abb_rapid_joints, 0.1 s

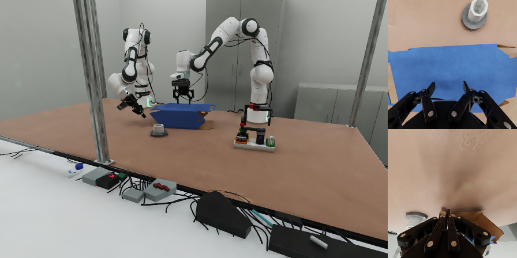R joints 43 23 -17 -129 73 131 42, 427 -182 62, -18 61 -78, -96 -28 0, 0. L joints -62 10 3 -126 0 135 -74, 291 65 148, 0 1 -100, 27 -96 -1, 80. Camera 1665 804 487, -85 -41 -32, -43 90 0
T_ROB_R: MoveAbsJ [43.4,22.7,-17.5,-128.6,72.7,131.2,41.9], vmax, fine, tool0;
T_ROB_R: g_MoveTo 0.4;
T_ROB_L: MoveAbsJ [-62.4,9.8,3.4,-126.1,0.2,134.7,-74.1], vmax, fine, tool0;
T_ROB_L: g_MoveTo 80.5;

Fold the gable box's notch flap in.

T_ROB_R: MoveAbsJ [42.6,26.6,-16.3,-125.6,75.8,130.9,39.9], vmax, fine, tool0;
T_ROB_R: g_MoveTo 0.1;
T_ROB_L: MoveAbsJ [-62.5,10.2,3.5,-125.5,0.3,134.8,-74.3], vmax, fine, tool0;
T_ROB_L: g_MoveTo 80.4;
